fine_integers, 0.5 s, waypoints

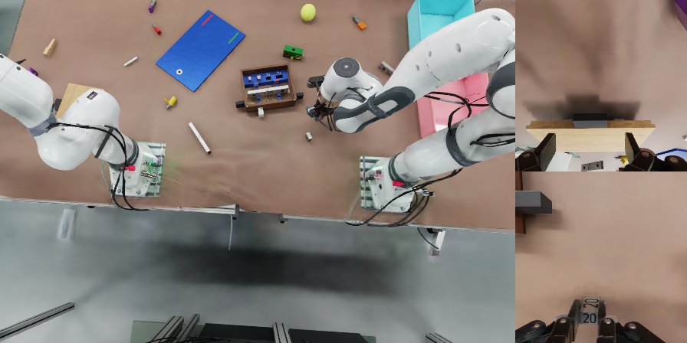R 221 -226 47, 2 -1 -100, 20 -98 2, 20. L 225 920 86, -10 -70 -71, 99 -13 0, 73. Camera -246 9 1035, 22 1 -98, 6 -100 0
22145,-22595,4674,31100,3112,365,1974,22451,91997,8628,18875,16593,-7876,7347

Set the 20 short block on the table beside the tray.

22053,-22369,3271,31273,2976,4,0,22424,92001,8623,18896,16573,-7894,7394
